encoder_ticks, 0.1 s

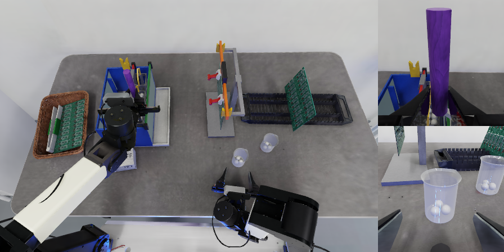R joints 66 112 15 65 72 31, 253 -141 48, 97 -14 -19, -14 -99 0, 78. L joints -25 74 54 9 -29 -5, 412 201 297, 98 6 -21, 7 -100 0, 18. Camera -7 5 870, 47 4 -88, 4 -100 -2
2794,3321,2213,2788,2869,2404,78,1759,2886,2662,2146,1717,1988,18

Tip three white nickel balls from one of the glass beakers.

2794,3321,2213,2788,2869,2404,78,1757,2889,2649,2180,1714,1996,0
